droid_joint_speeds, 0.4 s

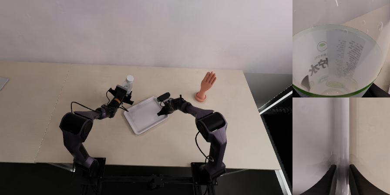R joints 29 119 -67 7 28 -13, 368 -97 23, 25 18 -95, 57 -82 0, 16. L joints -20 102 -42 0 -34 17, 441 165 128, 88 -29 -37, -39 -89 -24, 59. Camera -113 28 951, 53 1 -85, 6 -100 3

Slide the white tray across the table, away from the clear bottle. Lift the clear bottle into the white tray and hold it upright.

[0.02, -0.26, -0.02, 0.00, 0.24, 0.25, 0.36, -0.15, -0.05, 0.09, 0.03, -0.03, 0.22, 0.47]
